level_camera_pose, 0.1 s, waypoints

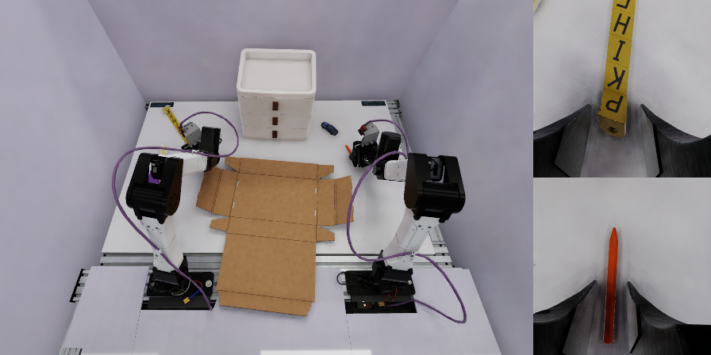R 335 834 591, -29 52 80, 94 0 34, 29. L -279 827 586, -53 56 63, 76 -1 65, 48. Camera 853, -1 86 51, 100 2 0
R584709398471552580594500534029 L430707397447556563576499565048

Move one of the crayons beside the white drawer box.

R584709398471552580594502533000 L430708396448558563577499564048
